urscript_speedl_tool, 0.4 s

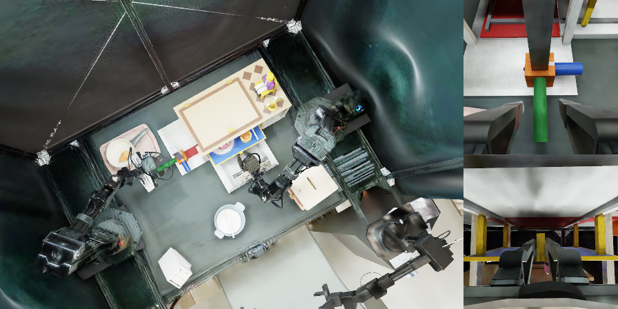R 39 1390 200, -45 38 80, -87 -1 -49, 12. L -264 1371 149, 62 70 35, 50 0 -87, 35. Camera 1459, 0 99 14, 100 0 0

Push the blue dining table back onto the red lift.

speedl(in_tool([-0.029, 0.002, 0.071, -0.02, 0.00, 0.00]), a=5) # right
rq_move(213) # right
speedl(in_tool([0.000, 0.000, 0.000, 0.00, 0.00, 0.00]), a=5) # left
rq_move(107) # left
